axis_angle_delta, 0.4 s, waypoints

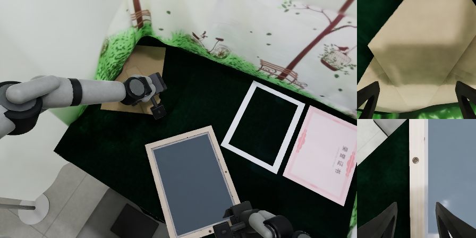R 293 -309 27, -30 29 -91, 68 73 1, 46. L 546 162 22, 20 34 -92, -87 50 0, 89. Camera 237 -164 871, 31 18 -94, 50 -86 0

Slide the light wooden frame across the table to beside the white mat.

right position: -0.4 0.4 -0.9; rotation: 0.55 0.77 -0.32 0.3; gripper: 4.6
left position: 0.1 0.2 -0.8; rotation: -0.70 -0.56 -0.44 0.4
